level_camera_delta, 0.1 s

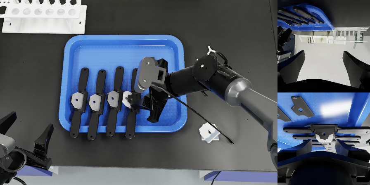R 1 782 287, -68 73 6, -18 -9 -98, 51. L -238 701 190, 34 35 87, -94 6 34, 86. Camera 846, 0 94 35, 100 0 0

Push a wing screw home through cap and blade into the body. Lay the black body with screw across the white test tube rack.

R526492509511521491499 L533502501479508498485
